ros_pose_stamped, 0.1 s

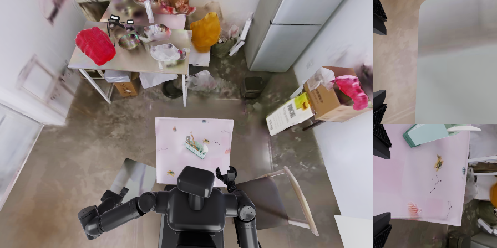R 264 -242 605, 81 9 -59, 14 -99 4, 82. L -81 628 464, -20 33 -92, -38 -89 -24, 82. Camera 30 36 1889, 43 3 -90, 4 -100 -1
right_pose: {position: {x: 0.2644, y: -0.2416, z: 0.6053}, orientation: {x: -0.887, y: -0.072, z: -0.455, w: 0.013}}
right_gripper: {position: 0.0824}
left_pose: {position: {x: -0.0808, y: 0.6275, z: 0.4645}, orientation: {x: -0.964, y: 0.179, z: 0.132, w: 0.148}}
left_gripper: {position: 0.0824}

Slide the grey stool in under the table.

left_pose: {position: {x: -0.0870, y: 0.6369, z: 0.4604}, orientation: {x: -0.963, y: 0.180, z: 0.132, w: 0.149}}
